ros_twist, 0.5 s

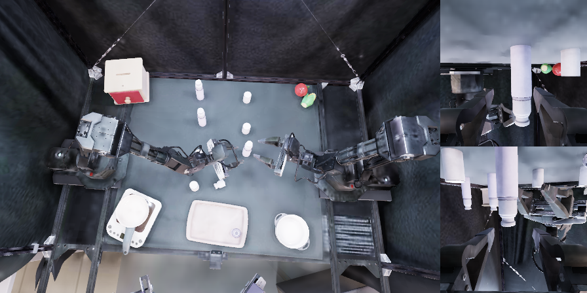R 62 -139 129, 30 93 -21, -95 31 2, 50. L 54 -68 69, 35 -87 -35, 93 36 2, 50. Camera -235 -12 1015, 32 1 -95, 5 -100 0

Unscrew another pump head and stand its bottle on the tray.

right_twist: {linear: {x: 0.000, y: 0.001, z: 0.001}, angular: {x: 0.01, y: 0.00, z: 0.00}}
right_gripper: {position: 0.051}
left_twist: {linear: {x: -0.001, y: -0.001, z: 0.000}, angular: {x: 0.00, y: 0.00, z: 0.00}}
left_gripper: {position: 0.051}
